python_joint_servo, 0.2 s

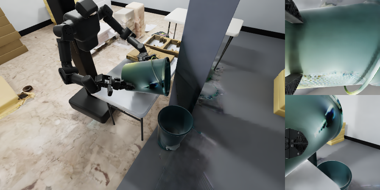R joints -18 -26 -5 -88 -122 43 -37, 606 -214 215, 74 55 -39, -27 -30 -92, 0. L joints -30 30 -36 -74 100 34 -26, 562 20 208, 50 -86 7, -30 -9 95, 108. Camera 1067 -845 1010, -34 57 -75, 86 51 -1
right.servo_j([-0.308, -0.454, -0.092, -1.532, -2.133, 0.744, -0.653])
right.gripper.move(0.000)
left.servo_j([-0.529, 0.517, -0.628, -1.293, 1.754, 0.593, -0.461])
left.gripper.move(0.108)

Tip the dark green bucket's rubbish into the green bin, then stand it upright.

right.servo_j([-0.253, -0.441, -0.090, -1.597, -2.150, 0.770, -0.648])
left.servo_j([-0.557, 0.526, -0.679, -1.297, 1.601, 0.538, -0.612])
